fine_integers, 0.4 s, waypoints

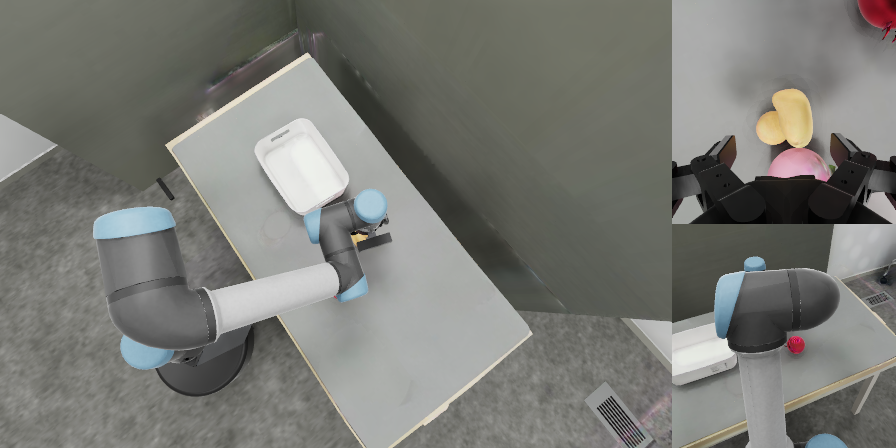R 499 -393 82, 0 0 -100, -63 78 0, 85. Camera 281 -394 1115, 19 8 -98, 37 -93 0
49886,-39296,8241,10494,-29592,42,8469

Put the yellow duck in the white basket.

49794,-39400,1923,10486,-29595,26,8479
